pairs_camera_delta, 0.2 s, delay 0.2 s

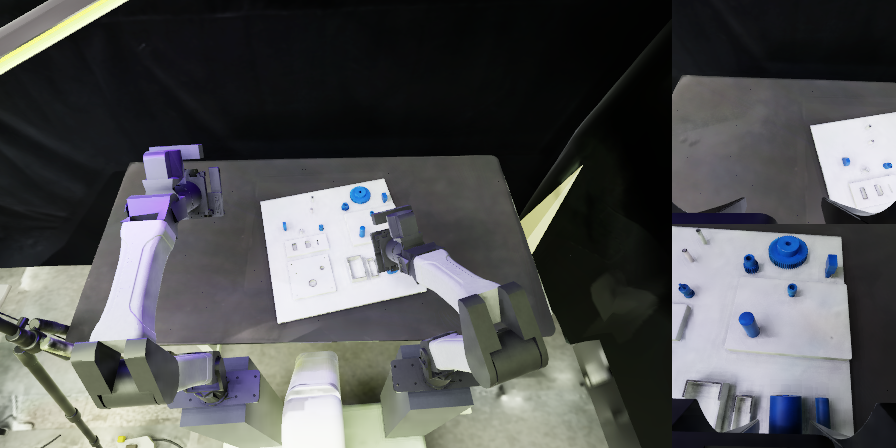R 140 96 1006, -16 -7 98, 96 -25 14, 47. L -296 -37 866, -3 -25 97, 100 -6 1, 73. Camera 926, -2 -56 -83

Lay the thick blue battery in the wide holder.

R: position x=-1 y=-1 z=+0 rotation rx=+0.1 ry=-0.3 rz=-0.3 grip=-1 | L: position x=+0 y=+0 z=+0
